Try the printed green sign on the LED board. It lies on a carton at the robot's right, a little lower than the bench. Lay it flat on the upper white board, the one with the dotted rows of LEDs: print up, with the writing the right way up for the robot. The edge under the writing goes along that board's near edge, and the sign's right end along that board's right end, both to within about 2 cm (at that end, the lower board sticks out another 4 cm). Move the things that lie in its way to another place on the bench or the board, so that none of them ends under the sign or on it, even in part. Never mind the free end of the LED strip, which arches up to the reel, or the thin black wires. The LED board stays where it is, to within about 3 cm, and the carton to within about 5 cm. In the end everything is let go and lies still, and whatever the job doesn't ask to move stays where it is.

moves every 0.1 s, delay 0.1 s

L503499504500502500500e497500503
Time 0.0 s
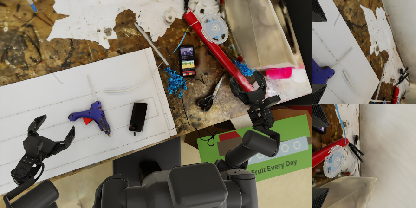C581 R635711300476526594597499525108e629739177 L443715244531560574592499462108e450708132

L512498514501509501500e488499512
L525497526502519503500e478497523
L536498533502527505500e469493534
L544503533500532507500e465488542
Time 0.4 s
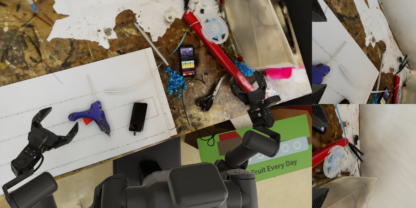C581 R635711300476526594597499525108e629739177 L451713253545560566580505441108e442706141

L547511527497535510500e464482548
L543519518494537514500e466476551
L534527508491537517500e470470551
L521532498489534519500e475467547
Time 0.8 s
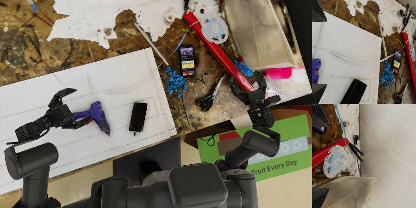C581 R635711300476526594597499525108e629739177 L468720261558575532537510408108e429697159

L506532491488530520500e482466540
L495529488489524519500e487469533
L489522489491517516500e492475524
L491513492493510510500e496484515
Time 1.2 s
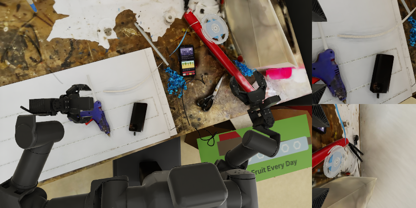C581 R635711300476526594597499525108e629739177 L468732256542591501501500400108e423686172

L496505498497504504500e498494507
hold
hold
hold
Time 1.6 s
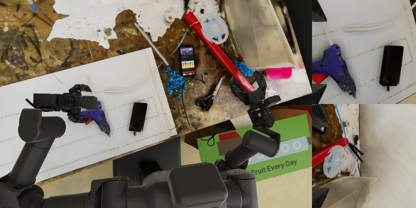C581 R635711300476526594597499525108e629739177 L467733256539592497497498400108e422683175

hold
L501502501501502501500e500499501
L505506506504508506500e498492507
L510512511508516511500e497482514
L517517510511524515500e497473519
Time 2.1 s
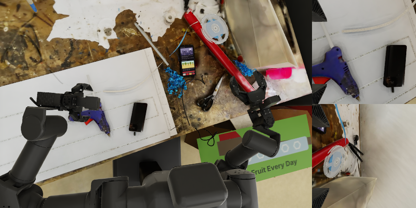C581 R635711300476526594597499525108e629739177 L469735259530595499486503401108e422679178

L520521505512530517500e498466520
L521524496511534516500e500460520
L517528483508536514500e502458517
L513529470504535512500e505454513
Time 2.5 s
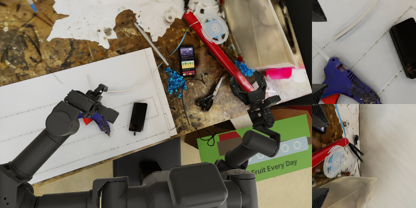C581 R635711300476526594597499525108e629739177 L477745259510599507440511421108e421664185

L503525460500532510500e507454508
L499523453497528507500e508458504
L494518453495522505500e509464500
L493512459494516503500e507473498
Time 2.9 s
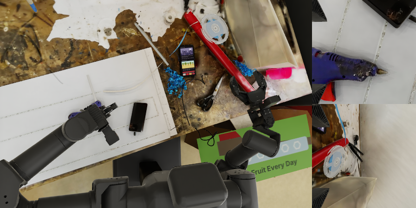C581 R635711300476526594597499525108e629739177 L477754242501600504413502452108e424649188

L494506474496509501500e505483498
L497502489498503500500e502493498
L500500497
hold
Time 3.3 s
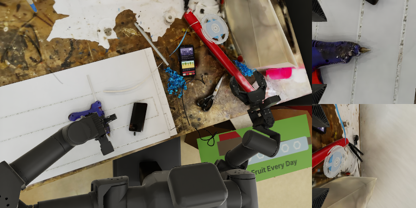C581 R635711300476526594597499525108e629739177 L475756236500600500409500459108e425643188

hold
hold
L501506499500500500470
L501512498500499500470
L502515497500499499474
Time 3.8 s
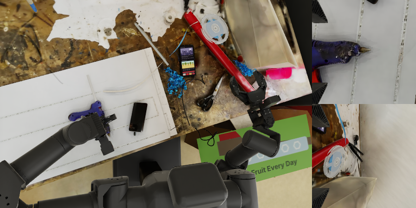C581 R635711300476526594597499525108e629739177 L475758235500600500409500458092e425645188

L502509498500500499486
L501506498
L500506500
L500504500500500500460
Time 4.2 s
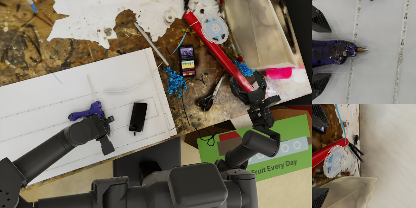C581 R635711300476526594597499525108e629739177 L476761234501600500409500458079e424647189

L500501501500500500460
L499500502501500500460
L500500502501500500460
L500500501500500500460
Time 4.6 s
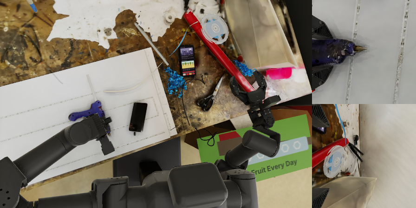C581 R635711300476526594597499525108e629739177 L476762235501600500409500458052e424648189

L500500501500500500460
L500500501500500500460
L500476501
L500452501
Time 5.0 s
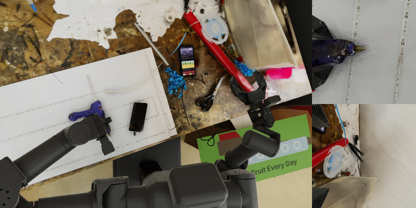C581 R635711300476526594597499525108e629739177 L476759233501600498410500457052e425645188

L498464505
L498488505
hold
hold
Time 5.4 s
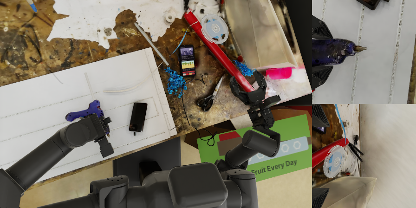C581 R635711300476526594597499525108e629739177 L476750235500600500409500458052e427637185

hold
L498501502501501500490e501498500
L492503508503502501490e503493503
L481506517505504502490e507488506
L472508523506507503490e510483510
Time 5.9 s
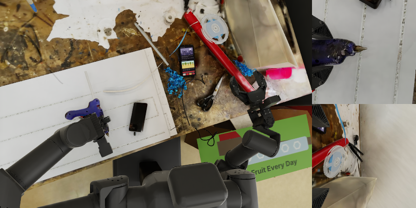C581 R635711300476526594597499525108e629739177 L473751238500600504408502462052e429634187

L464508525507510505490e514479514
L460507524506513505490e518477518
L457507520503515505490e520477521
L455506516500517506490e522479525
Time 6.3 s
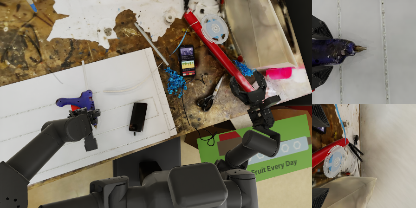C581 R635711300476526594597499525108e629739177 L458754248497599514402500480052e436626193

L456503511498519507490e524481527
L458499507495519506490e525483527
L461497502493518506490e525487526
L465495500492516506490e523491525
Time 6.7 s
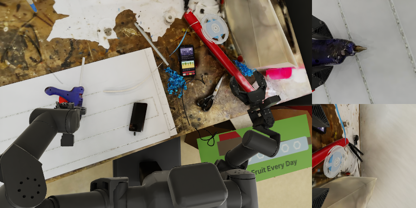C581 R635711300476526594597499525108e629739177 L442754251493599509401492509052e445619203

L472494498491512505490e520494521
L478495498493509504490e515497517
L487496501496506502490e510498510
L494498500e504500504
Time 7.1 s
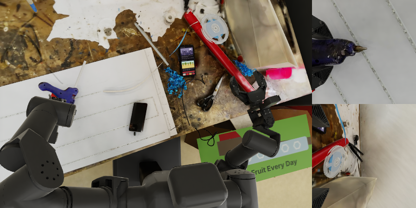C581 R635711300476526594597499525108e629739177 L434752250489599501403489524052e451617210

L497500500
hold
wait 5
L496501506501501500490e499501501
L487503519504503499490e498505505
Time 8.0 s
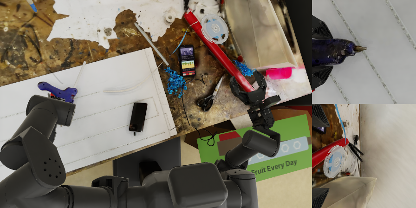C581 R635711300476526594597499525108e629739177 L432752251489599501404489525052e451618211

L476505535507506498490e496510509
L465506543508509497490e494516513
L458506543508514497490e493520515
L454505536505518498490e493523516
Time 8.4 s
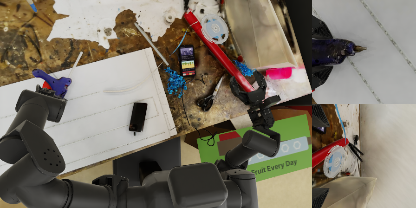C581 R635711300476526594597499525108e629739177 L420754268494599514408490538052e449623216

L454504523500521499490e492525516
L456504510496522500490e493525514
L461503496492522501490e493524512
L466502486490519501490e494520509
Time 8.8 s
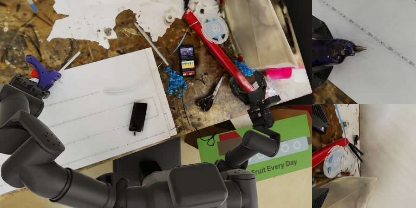C581 R635711300476526594597499525108e629739177 L403755273500600509426494566052e446632221

L474501484491515501490e496516507
L483501488493509501490e497510504
L493500495497503500490e499505502
hold
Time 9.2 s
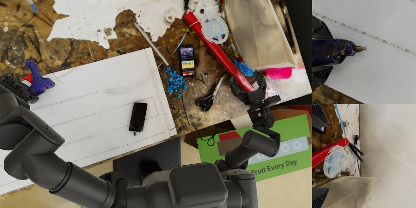C581 R635711300476526594597499525108e629739177 L396755268500600500436500577052e445637223

hold
hold
hold
L501506500
L501512500
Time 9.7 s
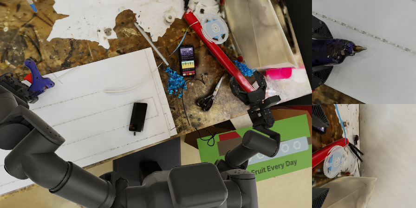C581 R635711300476526594597499525108e629739177 L396755268500600500436500577052e445638223

L502516501
L502516502
L502511501
L502505501500500500522
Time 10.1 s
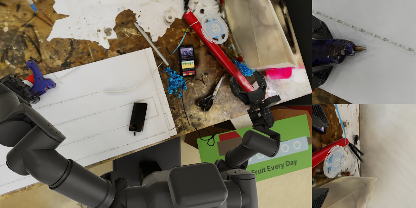C581 R635711300476526594597499525108e629739177 L396761268500600499436500577052e444641225

L501501502500500500522
L501500502500500500520
L501501500500500500509
L502501500
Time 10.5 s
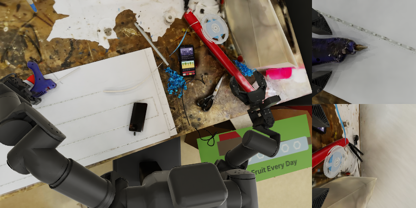C581 R635711300476526594597499525108e629739177 L396761268500600500436500577072e444641225

L502501500
L502501500
L502501499
L502481499
L501461500
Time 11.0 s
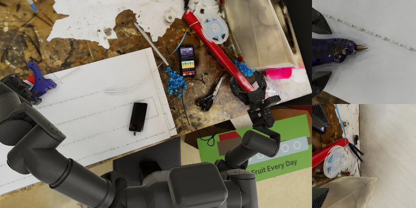C581 R635711300476526594597499525108e629739177 L397759268500600499436501577072e445639224

L498459502501500500528
L499468500500500500528
L500484498500500500522
L500495500500500501509
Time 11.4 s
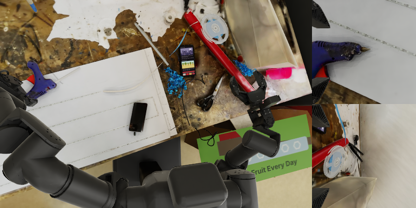C581 R635711300476526594597499525108e629739177 L397746269500600500436500577099e447632221

L500501497
hold
L499501498
hold
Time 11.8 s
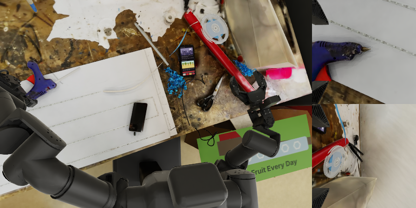C581 R635711300476526594597499525108e629739177 L397746269500600500436500577101e447631221

hold
L504502503501498499500e499500499
L519505512505494497500e501496498
L540507523510488493500e503491496
L560507526511484491500e505487494
L573506522509482490500e506484492
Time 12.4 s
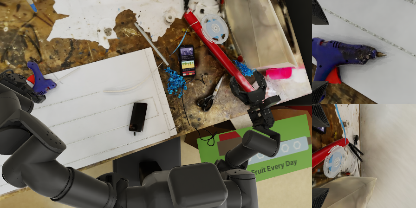C581 R635711300476526594597499525108e629739177 L409749276505599512423496564101e448628220

L585504512505482489500e507483491
L590502497500483490500e507482490
L591499482495486491500e507483489
L586496469492489492500e507484489
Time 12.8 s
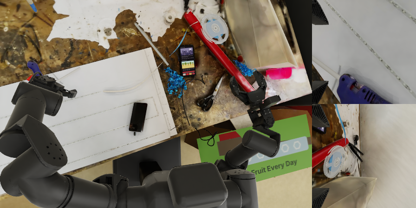C581 R635711300476526594597499525108e629739177 L443750275514598516409507541101e451622216

L573494463491493495500e506486489
L555493465491497497500e505489491
L534494477494500498500e503494495
L514497491e501497498
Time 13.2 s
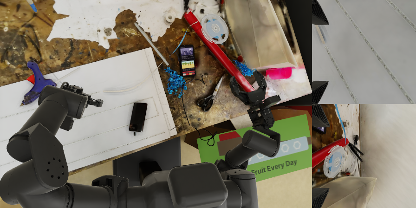C581 R635711300476526594597499525108e629739177 L466748262518598506407516533101e453617213

L504499498
hold
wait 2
L506500501e501500501
L519501505502500500500e506498505
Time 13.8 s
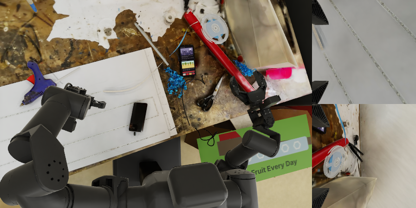C581 R635711300476526594597499525108e629739177 L467748262519598505407516533101e454617213

L538502509503499499500e514497510
L555503508503499499500e520496515
L565506503502499500500e525497519
L569509493500498502500e530498521
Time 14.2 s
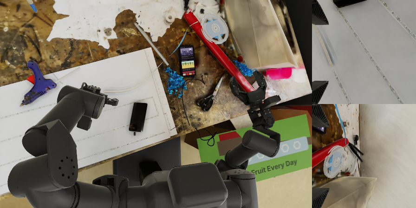C581 R635711300476526594597499525108e629739177 L484749266518598510406515531101e460616217

L568511482498496503500e532500522
L562513471496496504500e533502521
L551515462494496506500e532503519
L539514457493497508500e530505517
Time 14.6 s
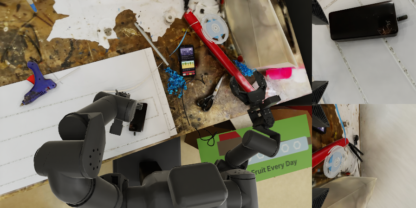C581 R635711300476526594597499525108e629739177 L511754257510599507403508521101e473616226

L528511457494498508500e526505514
L518508465495498507500e519504510
L509505477496499504500e512503506
L504502491e505502503
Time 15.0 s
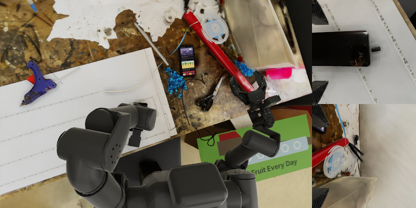C581 R635711300476526594597499525108e629739177 L519757243500600500402500518101e482617230

hold
hold
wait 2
L502506500
L503512500
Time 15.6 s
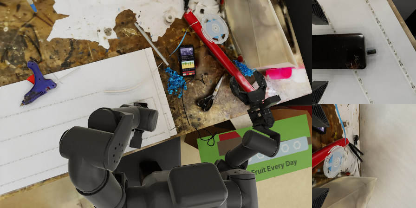C581 R635711300476526594597499525108e629739177 L520758242500600500402500518101e481619232

L503515499e485521514
L502512500e477523512
L504509498
L502506500
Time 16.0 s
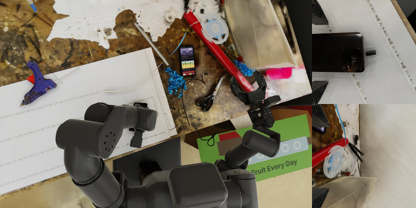C581 R635711300476526594597499525108e629739177 L520763242500600500402500518101e478624235

L501503501501499500460e491509503
L500502502501499500460e491507502
L502501499499500499460
L501500499500500500460
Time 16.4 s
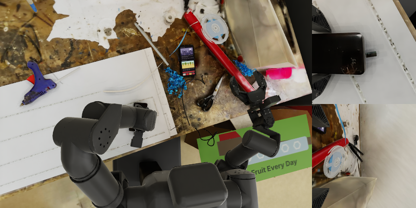C581 R635711300476526594597499525108e629739177 L520763242500600500401500517070e476627236

L501500500500500500460
L501500500500500500460
L501500500500500500460
L501476500
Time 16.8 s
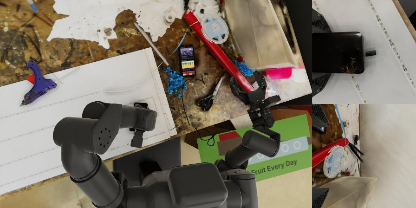C581 R635711300476526594597499525108e629739177 L520763242499600500401499517070e475625235

L500452500
L502463505
L502487506e492495492
Le495502500
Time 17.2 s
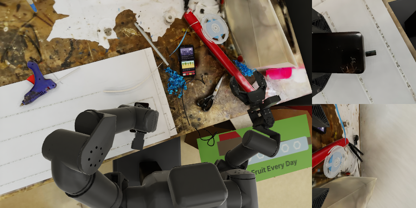C581 R635711300476526594597499525108e629739177 L520751242499600500401499517070e472619229

hold
hold
hold
L502500507501497499490e498502500
L504499525502488498490e494506502
